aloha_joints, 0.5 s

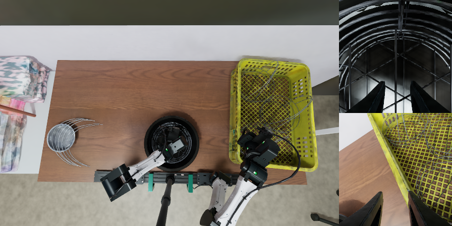R joints -33 52 57 -48 -15 7, 248 -365 275, 73 -19 -66, -45 -85 -25, 32. L joints -58 95 51 -27 -18 -41, 228 -6 58, 43 -9 -90, -22 -97 -1, 32. Camera 149 -1 1102, 22 1 -98, 2 -100 -1
[-1.014, 1.659, 0.899, -0.472, -0.317, -0.720, 0.35, -0.578, 0.907, 0.995, -0.837, -0.253, 0.127, 0.36]

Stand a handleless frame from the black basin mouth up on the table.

[-0.996, 1.658, 0.898, -0.463, -0.298, -0.704, 0.00, -0.200, 1.188, 1.228, -0.960, -0.243, -0.236, 0.35]
